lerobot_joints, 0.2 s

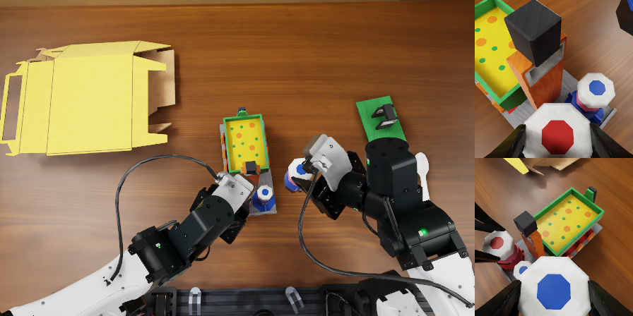R joints 17 50 46 -40 -25 -23, 227 -102 222, 49 59 -64, 77 -63 0, 44. L joints -53 61 26 -5 -12 -9, 206 19 120, 59 -49 -64, -64 -77 0, 44. Camera 28 21 917, 31 0 -95, -1 -100 0
{"right_j1.pos": 16.9, "right_j2.pos": 50.0, "right_j3.pos": 46.1, "right_j4.pos": -40.1, "right_j5.pos": -24.6, "right_j6.pos": -23.4, "right_grip.pos": 46, "left_j1.pos": -52.8, "left_j2.pos": 61.5, "left_j3.pos": 26.1, "left_j4.pos": -5.4, "left_j5.pos": -11.5, "left_j6.pos": -9.2, "left_grip.pos": 46}

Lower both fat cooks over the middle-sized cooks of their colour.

{"right_j1.pos": 16.9, "right_j2.pos": 50.0, "right_j3.pos": 46.1, "right_j4.pos": -40.1, "right_j5.pos": -24.6, "right_j6.pos": -23.4, "right_grip.pos": 35, "left_j1.pos": -52.7, "left_j2.pos": 61.6, "left_j3.pos": 25.9, "left_j4.pos": -5.5, "left_j5.pos": -11.8, "left_j6.pos": -9.5, "left_grip.pos": 34}
